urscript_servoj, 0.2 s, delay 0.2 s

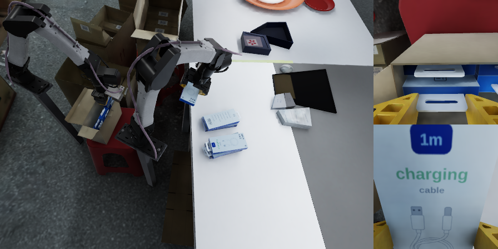R joints -25 104 79 -72 -16 -38, 293 -393 103, 0 30 -95, 22 -93 -30, 66. L joints -67 122 64 -30 0 10, 137 -9 -64, 2 -2 -100, -98 -22 -1, 40. Camera -275 -604 865, 46 17 -87, 47 -88 7
servoj([-0.4280, 1.8170, 1.3752, -1.2605, -0.2753, -0.6648]) # right
rq_move(76) # right
servoj([-1.1750, 2.1344, 1.1166, -0.5305, 0.0029, 0.1825]) # left
rq_move(147) # left

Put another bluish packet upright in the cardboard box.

servoj([-0.2094, 1.7387, 1.2208, -1.2614, -0.5555, -1.3506]) # right
rq_move(90) # right
servoj([-1.1799, 2.1186, 1.1253, -0.5523, 0.0031, 0.1685]) # left
rq_move(107) # left
